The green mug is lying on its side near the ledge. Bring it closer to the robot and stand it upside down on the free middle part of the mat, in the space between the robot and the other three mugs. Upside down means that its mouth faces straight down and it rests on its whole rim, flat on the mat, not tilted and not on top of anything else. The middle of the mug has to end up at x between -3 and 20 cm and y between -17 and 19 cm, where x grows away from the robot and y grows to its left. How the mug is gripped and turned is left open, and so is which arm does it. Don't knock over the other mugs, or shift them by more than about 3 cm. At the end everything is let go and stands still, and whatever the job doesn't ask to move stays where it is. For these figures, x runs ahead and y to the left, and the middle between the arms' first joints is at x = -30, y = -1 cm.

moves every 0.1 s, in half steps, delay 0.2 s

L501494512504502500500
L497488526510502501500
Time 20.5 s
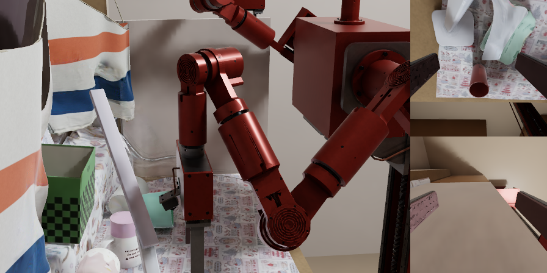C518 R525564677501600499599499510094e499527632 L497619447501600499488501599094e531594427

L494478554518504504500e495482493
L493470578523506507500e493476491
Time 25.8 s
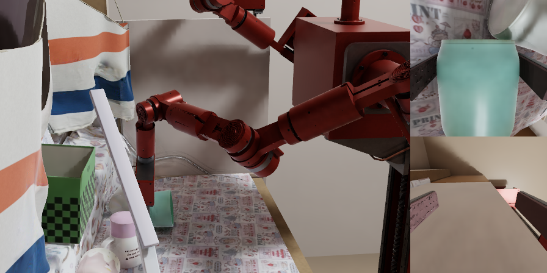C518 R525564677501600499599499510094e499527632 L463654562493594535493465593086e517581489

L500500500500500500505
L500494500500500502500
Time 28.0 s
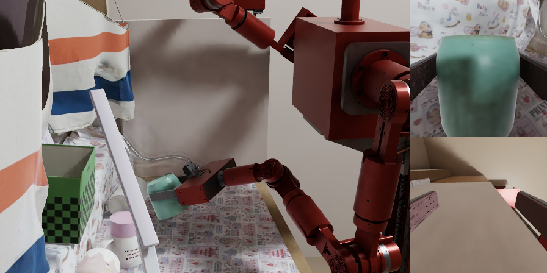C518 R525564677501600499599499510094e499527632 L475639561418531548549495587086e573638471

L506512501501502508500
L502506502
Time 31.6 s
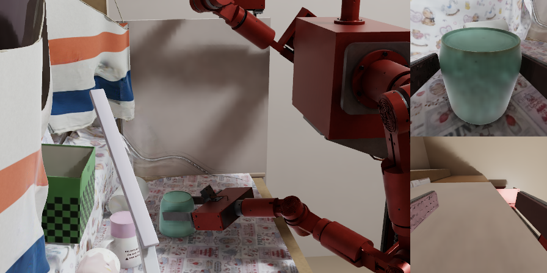C518 R525564677501600499599499510094e499527632 L484646555416524549550499586094e596640471

L539452478e539498492
L530466483
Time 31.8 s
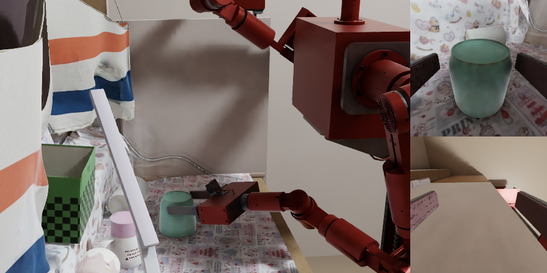C518 R525564677501600499599499510094e499527632 L487641553416524549551500586094e599640469

L519480488
L509492495
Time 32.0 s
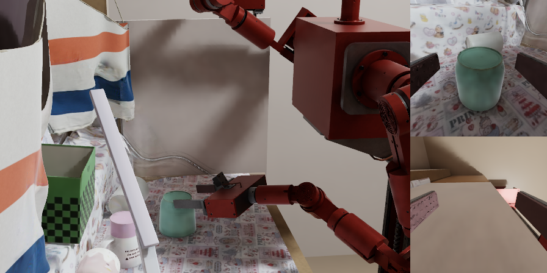C518 R525564677501600499599499510094e499527632 L491636551416523549550499586094e601640468

Le513498508
Le511498507
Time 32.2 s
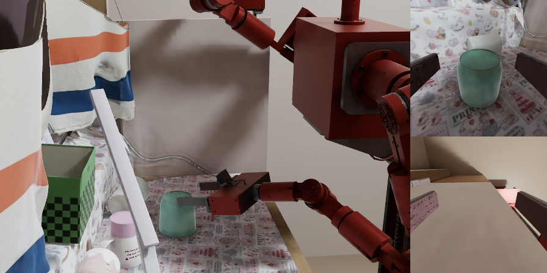C518 R525564677501600499599499510094e499527632 L492635550416523549550499586094e602640468

hold
hold
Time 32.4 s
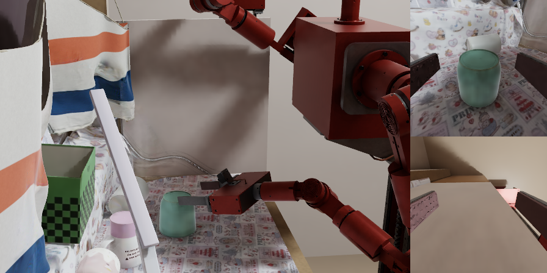C518 R525564677501600499599499510094e499527632 L492636551416524549551499586094e603640468

hold
hold
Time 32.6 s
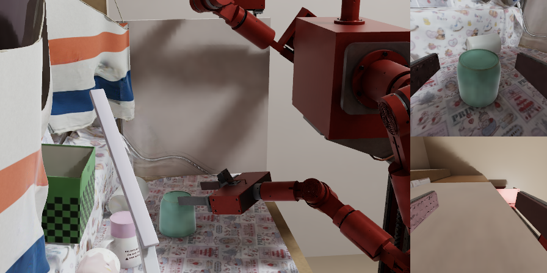C518 R525564677501600499599499510094e499527632 L492636551416524549551499586094e603640469

hold
hold
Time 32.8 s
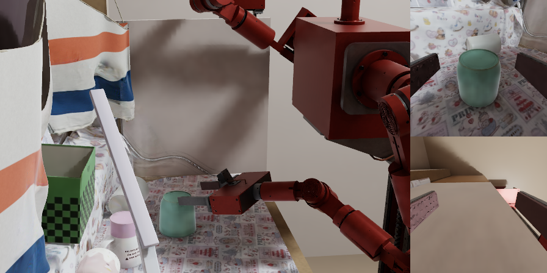C518 R525564677501600499599499510094e499527632 L492636551416524549551499586094e603640469

hold
hold
